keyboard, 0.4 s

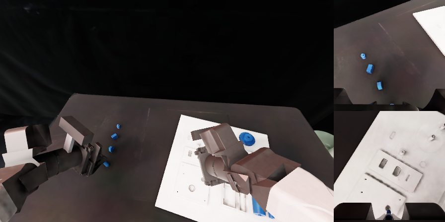R 139 483 124, -9 91 40, 97 -1 24, 9. L -213 468 180, 43 65 62, 82 1 -58, 44. Camera 550, 2 78 63, 100 -2 0

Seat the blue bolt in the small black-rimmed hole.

R> d1 f4 x9 L> d2 r3 w1 k10 q5 j6 x1
